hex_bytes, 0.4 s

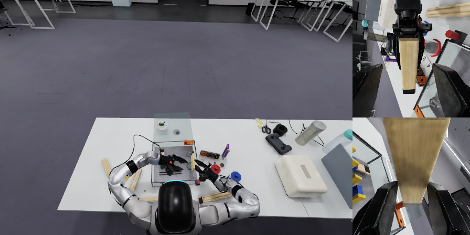R 119 835 376, -79 -10 61, 37 -87 33, 28. L 51 790 341, 92 39 -6, -39 86 -33, 50. Camera 1027, 1 76 65, 100 -2 0

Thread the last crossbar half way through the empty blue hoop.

7F97FD807800800800FFF800800800800800800680
